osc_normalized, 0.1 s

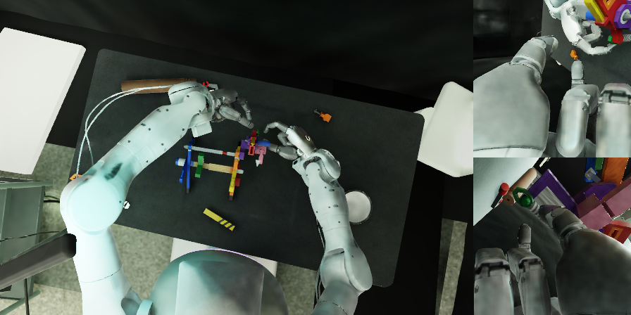R 517 -60 71, -4 94 -34, -100 -2 5, 21, tips -48 -81 197, -44 -108 197, -27 -79 96, -7 -82 91, 12 -87 82. L 531 1 237, -46 -73 -51, 61 16 -78, 31, tips -52 74 195, -50 114 195, -26 78 96, -7 82 92, 11 86 82. Camera 381 10 1287, 4 1 -100, 16 -99 0

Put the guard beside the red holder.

[0.001, -0.016, 0.002, 0.000, 0.000, 0.000, 0.51, 0.000, 0.000, 0.000, 0.000, 0.000, 0.000, 0.000, 0.000, 0.000, 0.000, 0.000, 0.000, 0.000, 0.000, 0.000, -0.010, 0.003, 0.035, 0.011, -0.016, -0.020, 0.29, 0.000, 0.000, 0.000, 0.000, 0.000, 0.000, 0.000, 0.000, 0.000, 0.000, 0.000, 0.000, 0.000, 0.000, 0.000]
